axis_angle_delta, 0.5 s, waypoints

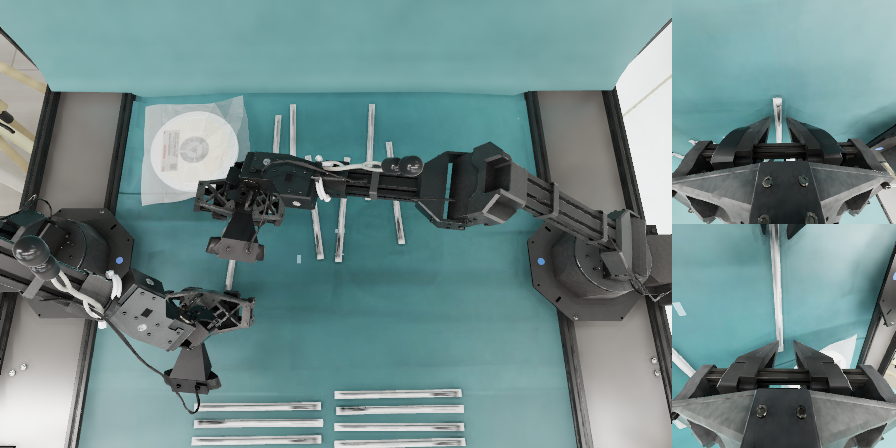R 85 183 35, -7 36 -93, 7 93 36, 21. L -64 195 16, 30 -2 -95, 8 100 0, 25. Camera -156 -16 796, 29 1 -96, 1 -100 -1

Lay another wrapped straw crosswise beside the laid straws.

right position: -0.1 -0.3 -2.1; rotation: -0.93 0.06 0.37 1.4; gripper: 2.1
left position: 0.0 0.0 -0.4; rotation: -0.53 -0.19 -0.83 0.1; gripper: 2.6
